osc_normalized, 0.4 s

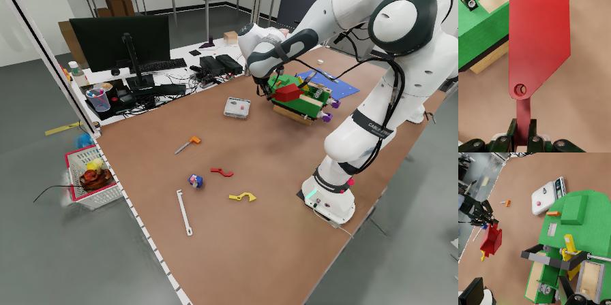R 434 -83 412, 17 79 -59, 43 -59 -68, 78. L 458 414 219, -18 -46 -87, -89 45 -5, 14. Camera -50 1170 752, 47 -48 -74, -66 -75 7

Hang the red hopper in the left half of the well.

[-0.074, 0.078, 0.117, 0.108, 0.167, -0.201, -0.76, 0.075, -0.331, 0.157, -0.058, 0.031, 0.017, 0.99]
